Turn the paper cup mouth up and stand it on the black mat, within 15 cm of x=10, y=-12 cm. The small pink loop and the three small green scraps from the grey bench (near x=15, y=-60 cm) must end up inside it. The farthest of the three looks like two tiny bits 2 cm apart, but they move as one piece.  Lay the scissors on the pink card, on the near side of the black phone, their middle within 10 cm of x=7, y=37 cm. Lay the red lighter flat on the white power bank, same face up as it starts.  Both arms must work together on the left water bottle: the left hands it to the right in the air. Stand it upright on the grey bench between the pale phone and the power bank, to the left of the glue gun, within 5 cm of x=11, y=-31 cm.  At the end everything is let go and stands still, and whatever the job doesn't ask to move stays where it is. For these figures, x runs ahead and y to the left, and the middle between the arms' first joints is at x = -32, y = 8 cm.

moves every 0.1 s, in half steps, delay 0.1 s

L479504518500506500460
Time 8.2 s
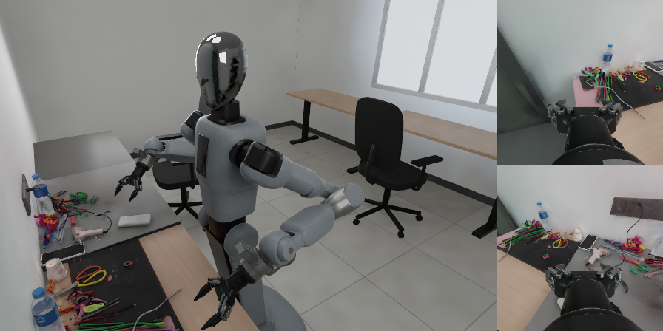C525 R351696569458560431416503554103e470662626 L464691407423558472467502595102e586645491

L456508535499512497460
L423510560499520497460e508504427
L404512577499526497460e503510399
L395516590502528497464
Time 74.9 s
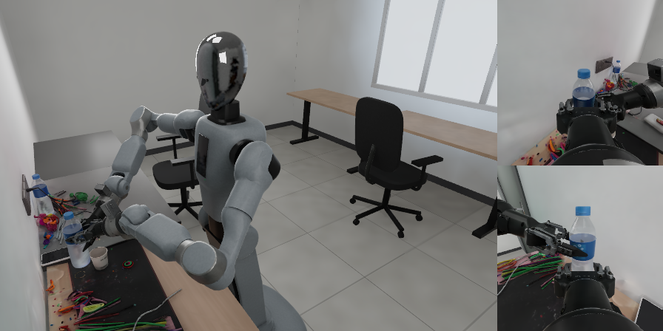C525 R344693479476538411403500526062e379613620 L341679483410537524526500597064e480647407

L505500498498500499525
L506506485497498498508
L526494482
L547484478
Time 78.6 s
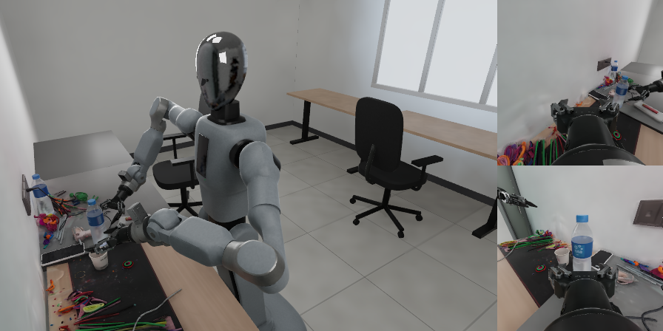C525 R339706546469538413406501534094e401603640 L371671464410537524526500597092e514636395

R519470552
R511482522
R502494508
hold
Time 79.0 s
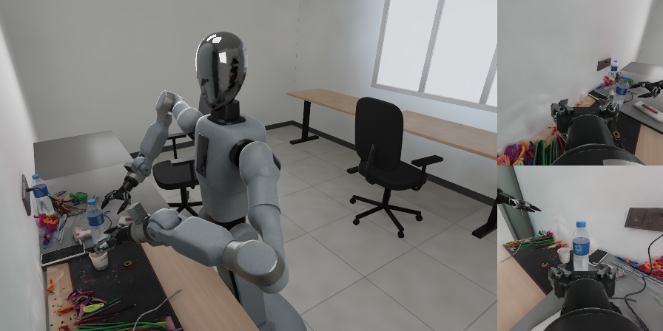C525 R341703553468538413406501534094e406598643 L371671464410537524526500597092e514636395

hold
hold
hold
hold
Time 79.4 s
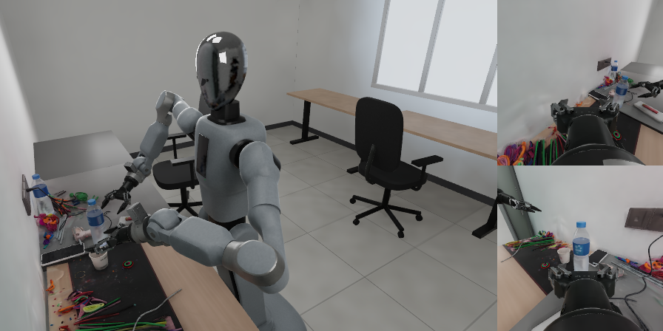C525 R341703553469538413406501534094e406598643 L371671464410537524526500597092e514636395

hold
hold
hold
hold
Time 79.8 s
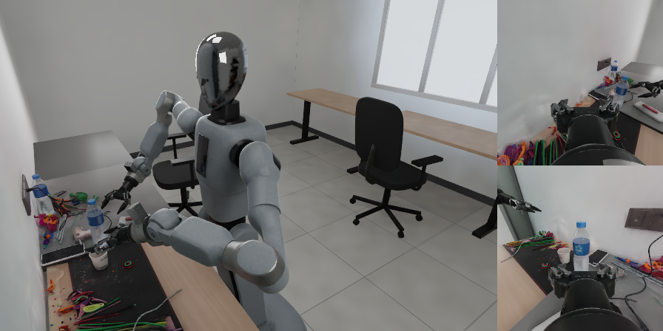C525 R341703553469538413406501534094e406598643 L371671464410537524526500597092e514636395

hold
hold
hold
hold
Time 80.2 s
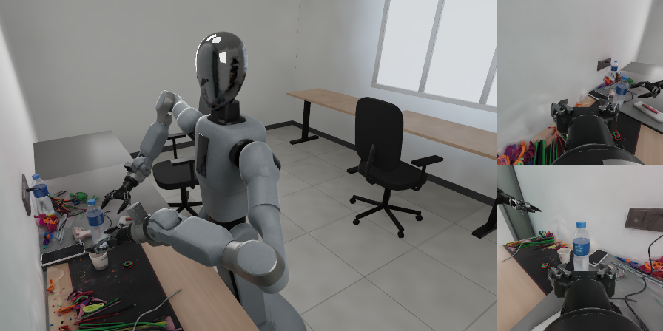C525 R341703553469538413406501534094e406598643 L371671464410537524526500597092e514636395

done
